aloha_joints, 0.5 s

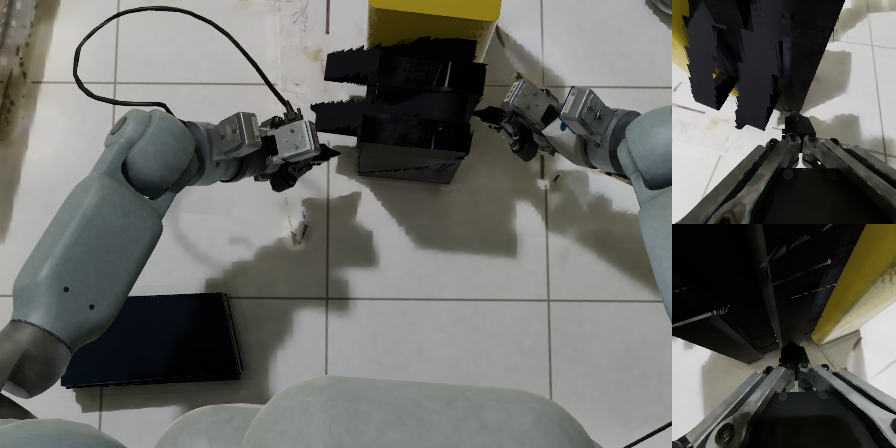R joints -47 62 0 62 -1 -3 -49, 483 -124 73, 28 64 -71, 92 -40 0, 0. L joints 56 -63 -1 -74 7 7 50, 414 59 81, 21 -68 -70, -96 -29 0, 0. Camera 99 36 1434, 16 1 -99, 7 -100 0
[0.974, -1.094, -0.021, -1.291, 0.116, 0.120, 0.870, 0.00, -0.818, 1.081, -0.006, 1.074, -0.025, -0.060, -0.861, 0.00]

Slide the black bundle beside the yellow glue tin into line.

[0.975, -1.094, -0.022, -1.292, 0.115, 0.120, 0.871, 0.00, -0.808, 1.108, -0.016, 1.071, -0.036, -0.075, -0.848, 0.00]
